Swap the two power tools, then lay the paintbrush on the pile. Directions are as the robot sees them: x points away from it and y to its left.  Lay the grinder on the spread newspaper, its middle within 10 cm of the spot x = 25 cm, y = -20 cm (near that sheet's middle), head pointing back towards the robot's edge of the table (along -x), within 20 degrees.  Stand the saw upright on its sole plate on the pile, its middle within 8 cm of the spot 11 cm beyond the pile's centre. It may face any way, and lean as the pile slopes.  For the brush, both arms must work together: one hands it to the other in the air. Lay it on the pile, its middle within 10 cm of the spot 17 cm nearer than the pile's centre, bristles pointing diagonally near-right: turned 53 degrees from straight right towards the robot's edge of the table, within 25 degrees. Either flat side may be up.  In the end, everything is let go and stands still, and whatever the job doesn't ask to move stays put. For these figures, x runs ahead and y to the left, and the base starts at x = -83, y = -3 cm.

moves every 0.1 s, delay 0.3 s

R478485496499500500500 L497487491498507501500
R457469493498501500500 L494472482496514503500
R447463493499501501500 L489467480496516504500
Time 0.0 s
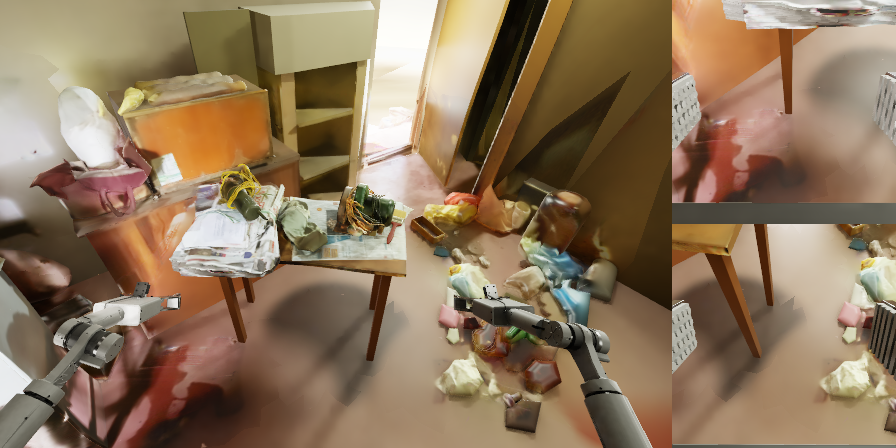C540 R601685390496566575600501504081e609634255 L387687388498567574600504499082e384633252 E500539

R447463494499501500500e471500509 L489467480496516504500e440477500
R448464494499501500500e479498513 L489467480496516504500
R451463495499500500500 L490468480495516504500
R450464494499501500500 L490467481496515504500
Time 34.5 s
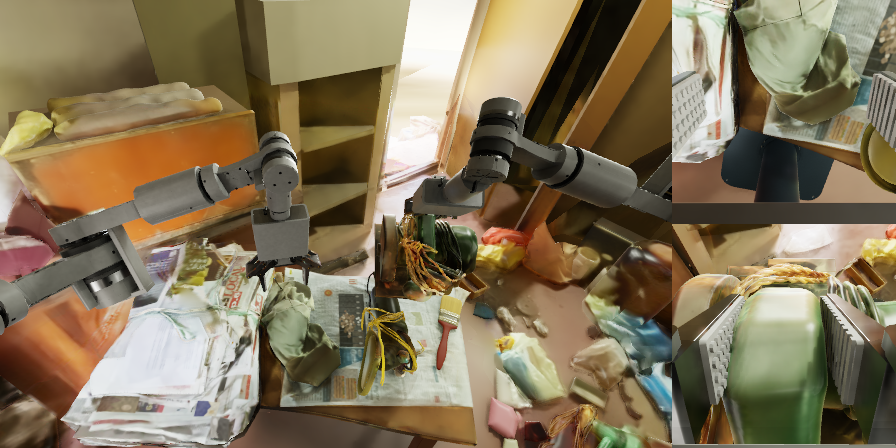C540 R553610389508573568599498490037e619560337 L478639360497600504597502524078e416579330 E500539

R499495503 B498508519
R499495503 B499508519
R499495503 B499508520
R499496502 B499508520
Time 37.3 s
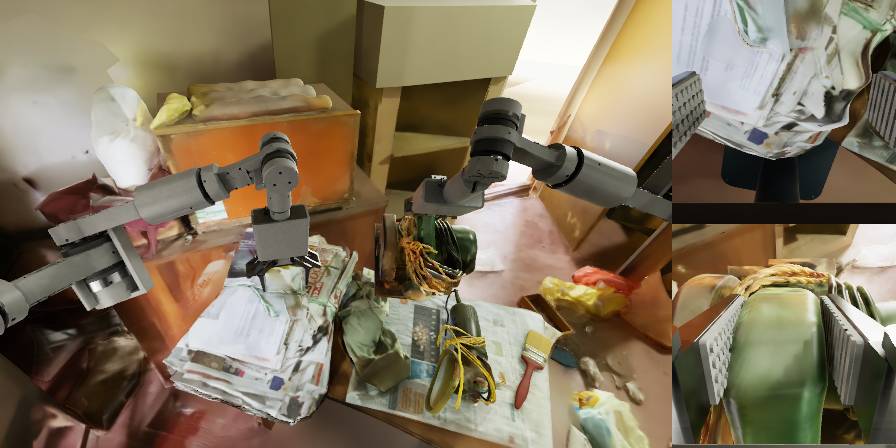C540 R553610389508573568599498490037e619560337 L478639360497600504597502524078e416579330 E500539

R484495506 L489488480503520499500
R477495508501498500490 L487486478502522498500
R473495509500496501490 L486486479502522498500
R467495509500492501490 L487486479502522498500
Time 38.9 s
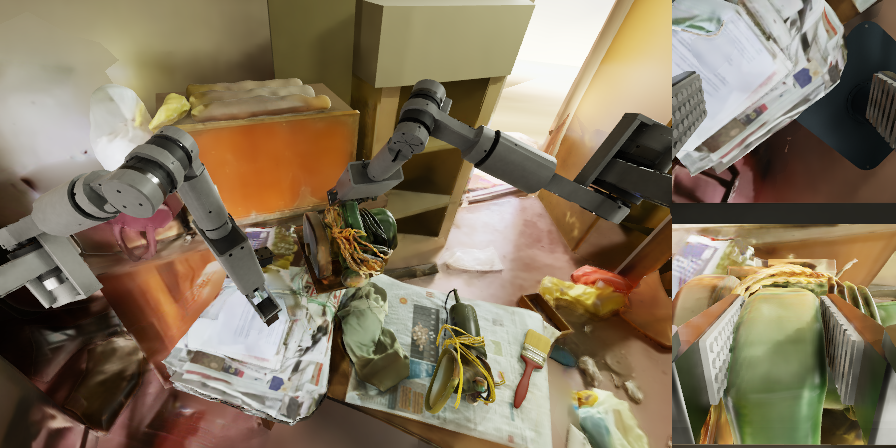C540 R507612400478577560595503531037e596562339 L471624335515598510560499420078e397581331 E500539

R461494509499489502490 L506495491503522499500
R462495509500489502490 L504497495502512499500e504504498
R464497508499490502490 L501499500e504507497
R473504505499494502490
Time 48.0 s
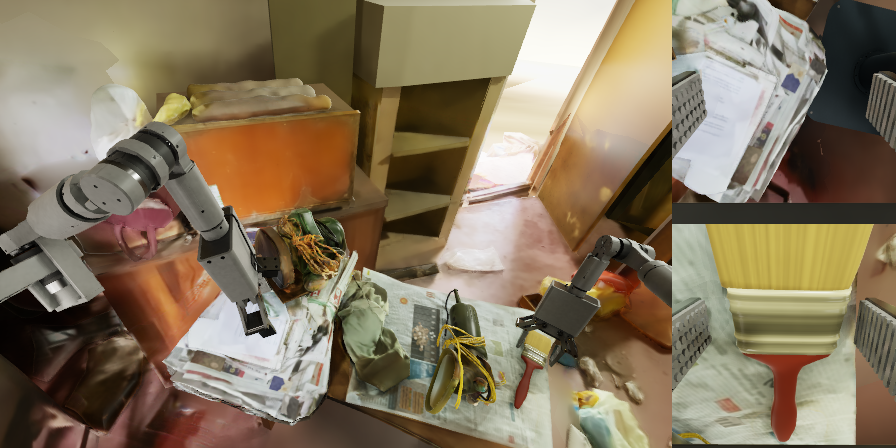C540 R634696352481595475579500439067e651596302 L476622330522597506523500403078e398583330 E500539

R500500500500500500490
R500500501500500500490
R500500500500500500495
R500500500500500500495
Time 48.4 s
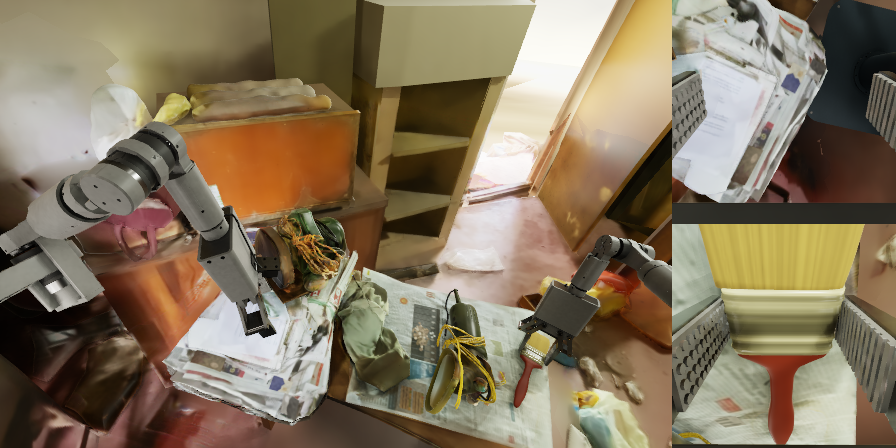C540 R634696352481595475579500439054e651596302 L476622330522597506523500403078e398583330 E500539

R500500500500500500495
R500499500500500500505
R500500500
hold
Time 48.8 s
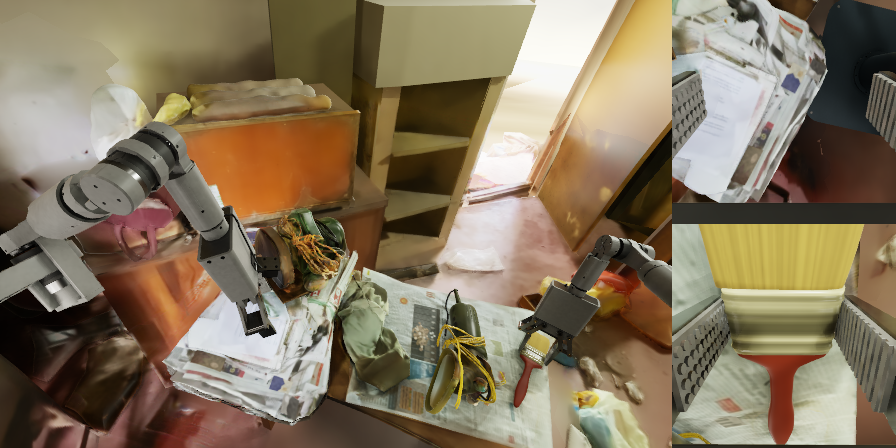C540 R634696352481595476579500439054e651596302 L476622330522597506523500403078e398583330 E500539

hold
R500489500
R500479500
R501460500
R501443501
R503441502
R502442501
R495447498
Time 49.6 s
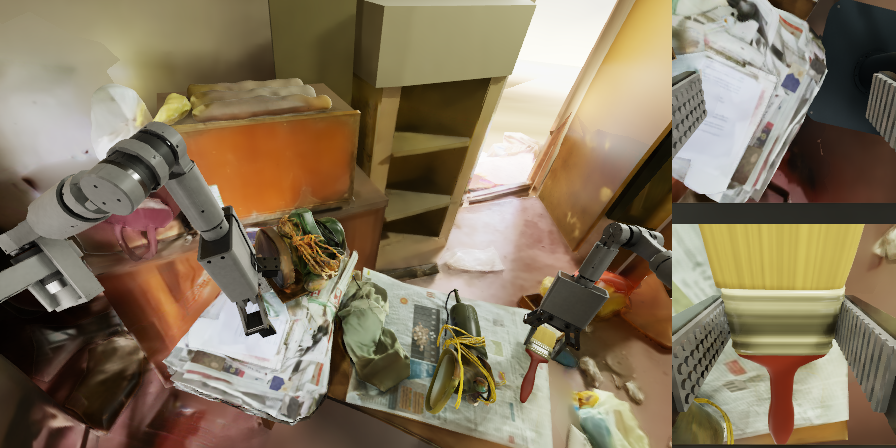C540 R633683351481595474579499439054e656592301 L476622330522597506523500403078e398583330 E500539

R488452496
R478461492501503500500
R469468490501506500500e500505497
R459478484500507500500e493515498
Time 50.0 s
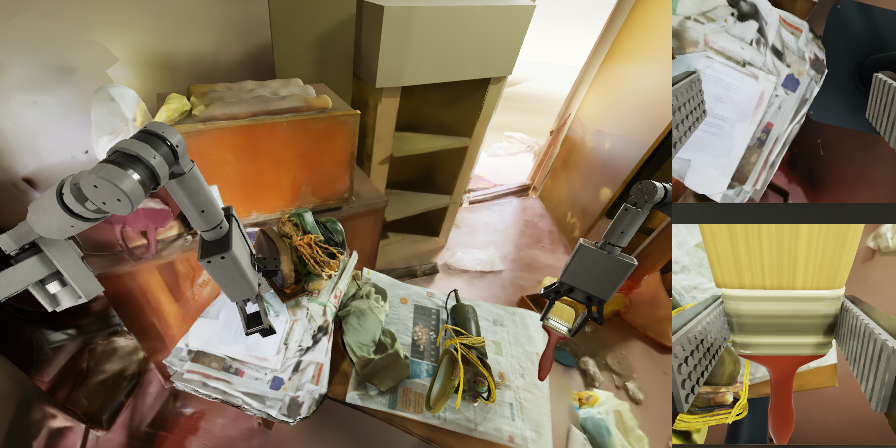C540 R632661351481595475579499439054e663583300 L476622330522597506523500403078e398583330 E500539

R449486482501508500500
R445490480500507500500
R443490479500507501500
R443490480501507501500
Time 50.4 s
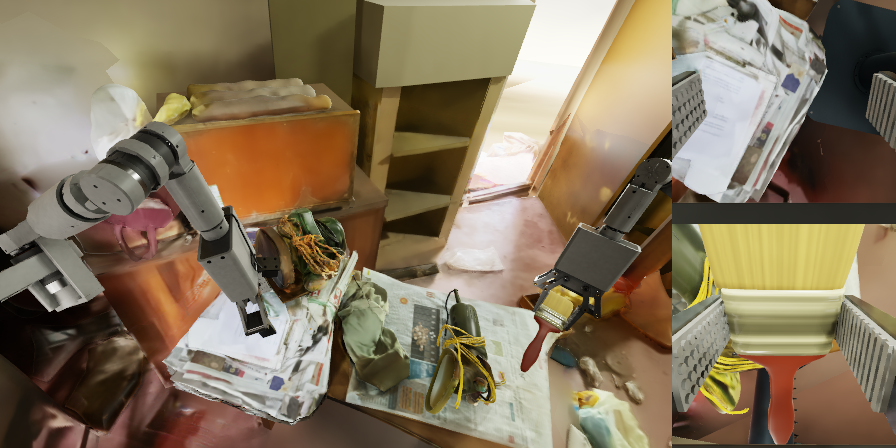C540 R619646346480595478573500432054e663584300 L476622330522597506523500403078e398583330 E500539

R444491480501507500500
R443491480500507500500
R442490480500507501500
R440491484501507501500
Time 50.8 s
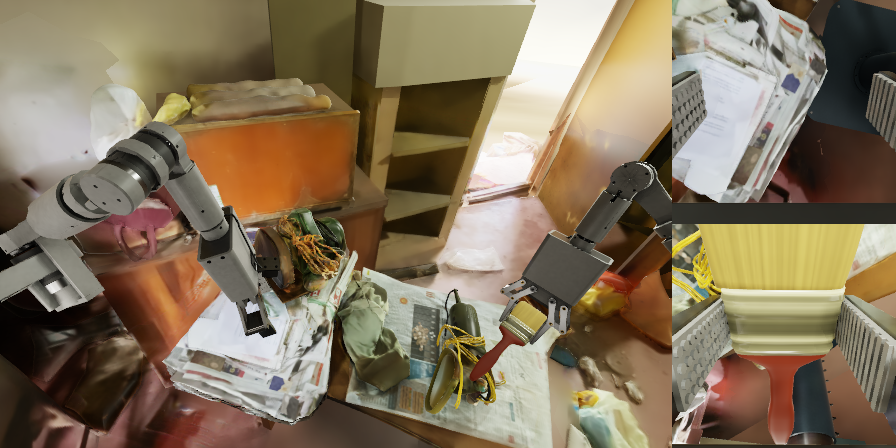C540 R592642335477595481562499422054e654593302 L476622330522597506523500403078e398583330 E500539

R440492489501507501500
R438494497500507501500
R438496503500508501500
R437497507501509501500
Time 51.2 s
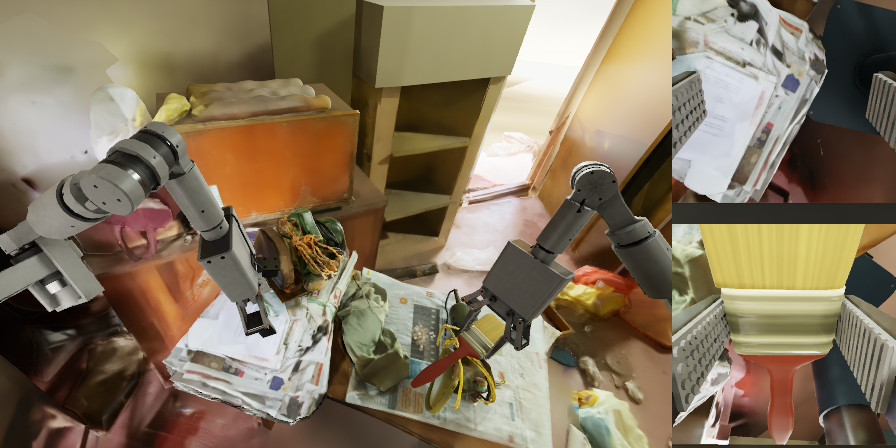C540 R567639327475595484551499414054e638601308 L476622330522597506523500403078e398583330 E500539

R437498511500509501500
R439498511500508501500
R440498511500508500500
R439498511500508500500
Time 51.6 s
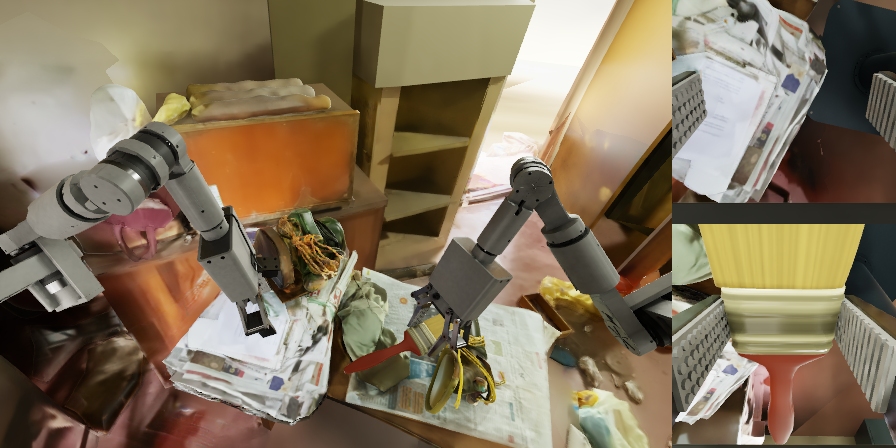C540 R541638329472595488539500408054e615604315 L476622330522597506523500403078e398583330 E500539

R439498511500508501500
R454498509500504500500
R468498507
R484499504
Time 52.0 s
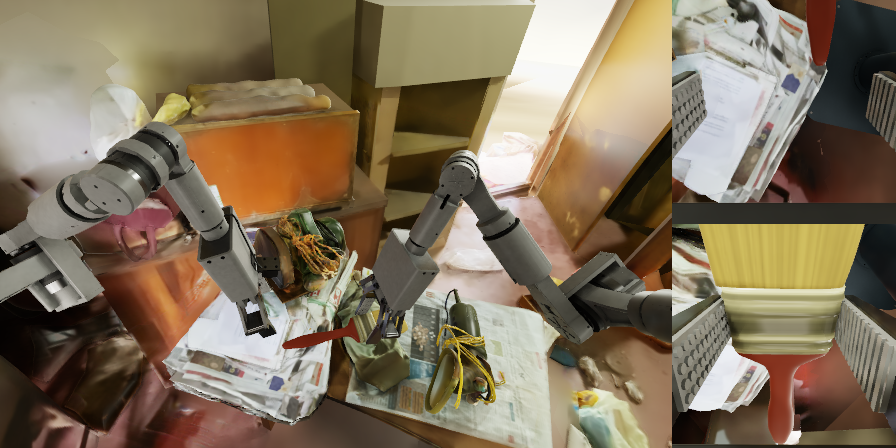C540 R519638334471595492527500404054e596603319 L476622330522597506523500403078e398583330 E500539

R496499500
hold
hold
L503511502500501501495
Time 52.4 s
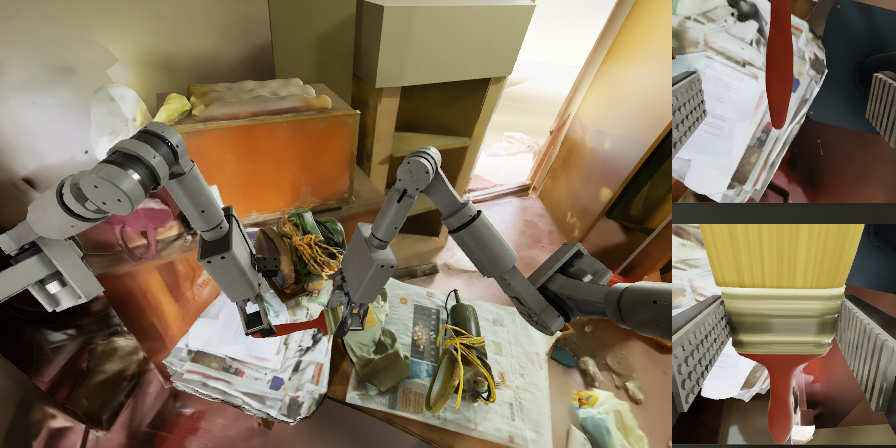C540 R504638338471595493523500403054e583600320 L476622330522597506523500403078e398583330 E500539

L506522505499502501495
L506525505499502501495
L505525504500501501490
L504521502500501500490
L503516501499501500490
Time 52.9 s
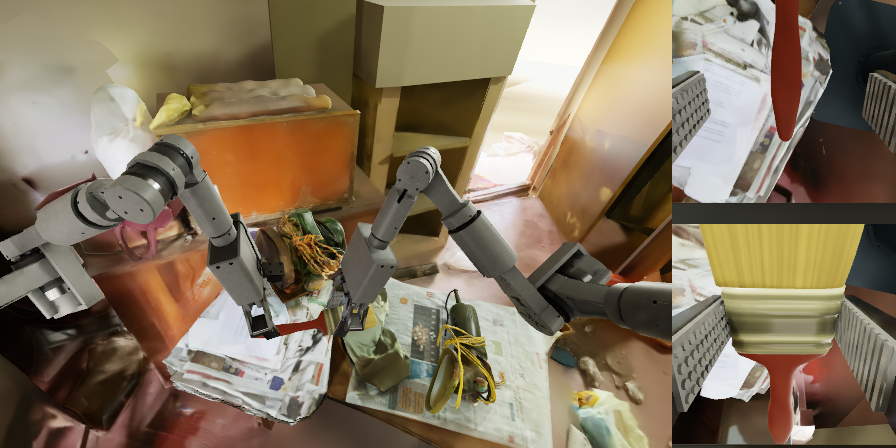C540 R504638337471595493523500403054e583600320 L477627332521598505521500402074e398585329 E500539

L503515500499500500490
L503515500500500500490e503512492
L501509500500500501490e503509494
L500502499500500500490
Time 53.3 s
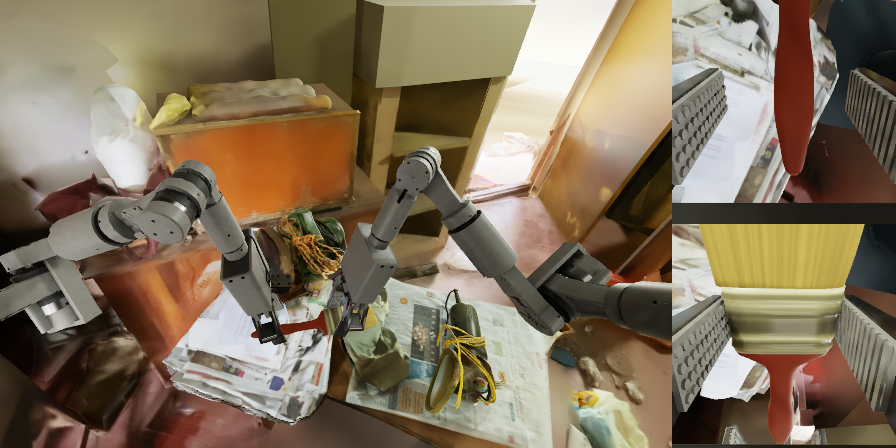C540 R504638337471595493523500403054e583600320 L479636333521598504520500402060e397589327 E500539

L500499500500500500490
L500500499500500500490
L500500500500500500490
L500500500500500500490
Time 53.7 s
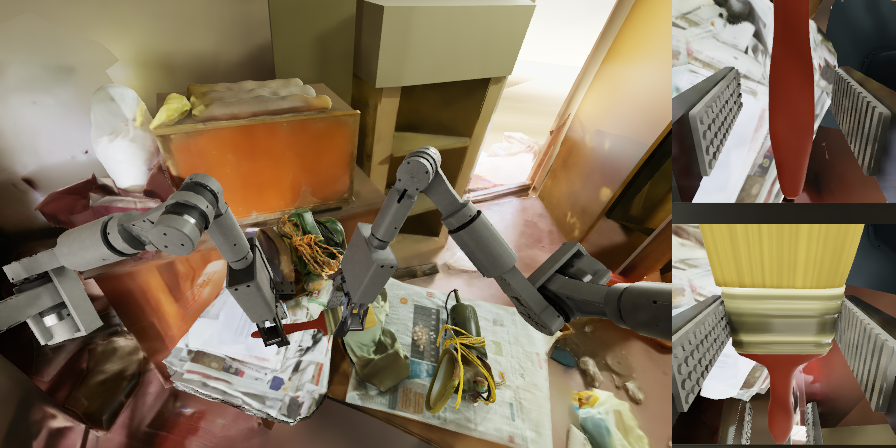C540 R504638337471595493523500403054e583600320 L480639333521598504520500402043e398592325 E500539

L500500500500500500490
L500500500500500500490
L500499500500500500490
L500500500500500500490
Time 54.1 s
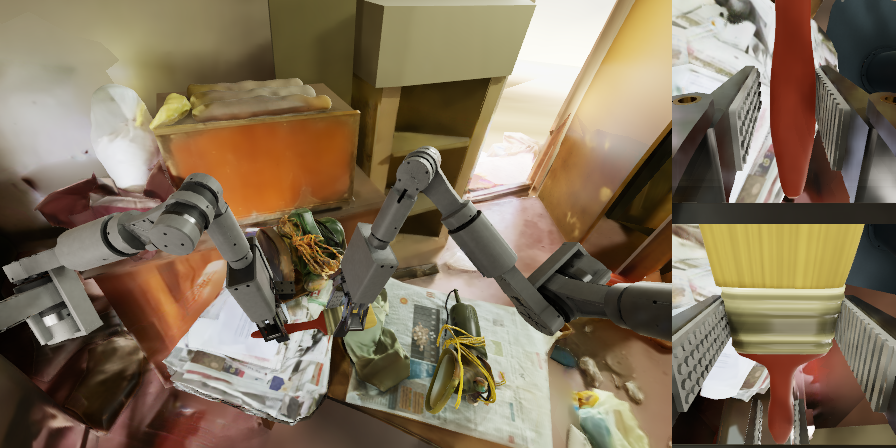C540 R504638337471595493523500403054e583600320 L480639333521598504520500402027e398592325 E500539

L500500500500500500492
L500500500500500500495
L500500500500500500495
L500500500500500500505
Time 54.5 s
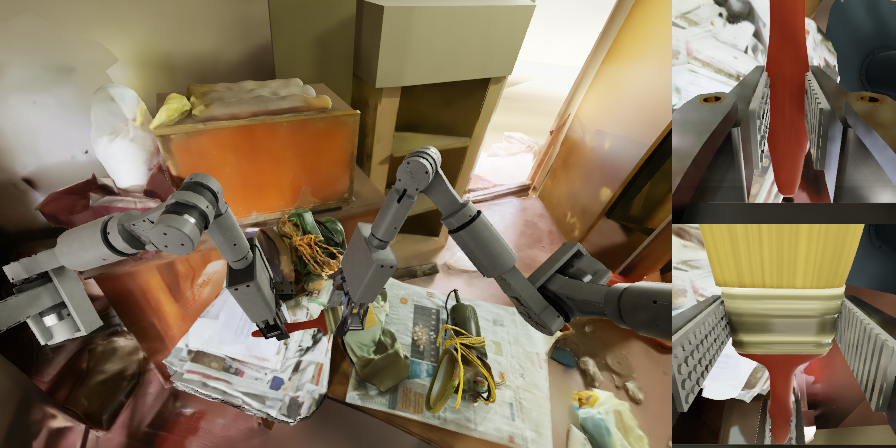C540 R504638338471595493522500403054e583600320 L480639333521598504520500402016e398592325 E500539

hold
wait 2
R500500500500500500527
R500499500500500500527
R500499500500500500522
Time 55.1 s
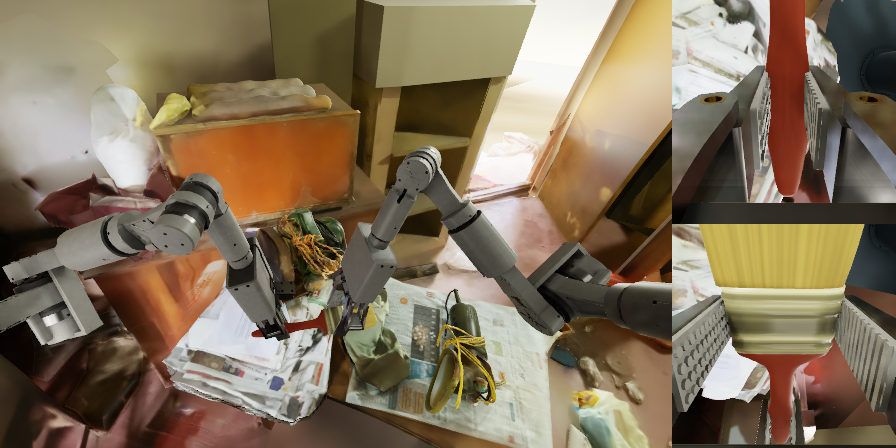C540 R504638338471595493522500403054e583600320 L480639333521598504520500402016e398592325 E500539

R500499500500501500507
R506480501
R513461503
R520463503
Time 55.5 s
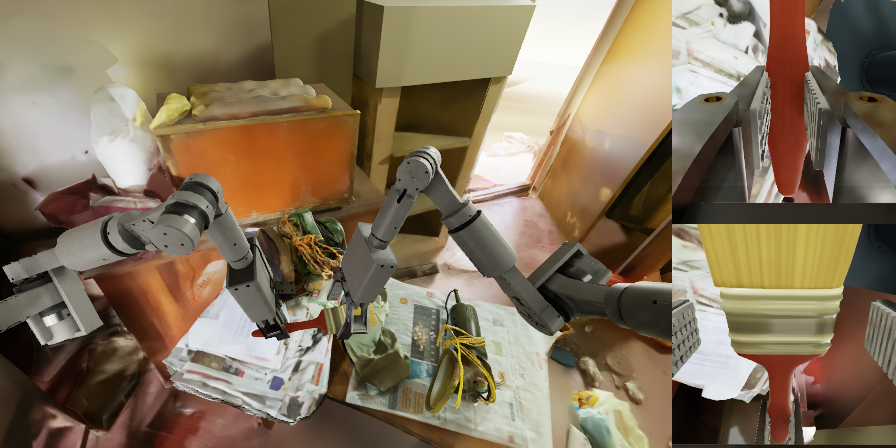C540 R504637338471595493523500403078e583599321 L480639333521598504520500402016e398592325 E500539

R527471502
R535480500 L491504507501509502500
R541487499 L483509515501519503500
R544490499 L480510518501520504500
